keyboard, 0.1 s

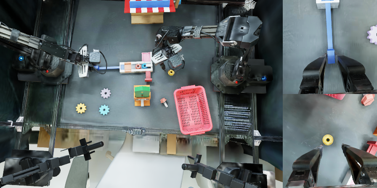R 139 987 317, 26 87 -43, -87 1 -50, 42. L -244 1011 324, 43 90 1, 4 -1 -100, 16. Camera 1048, 0 98 18, 100 0 0

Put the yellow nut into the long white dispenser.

R> d1 f4 s1 L> x15
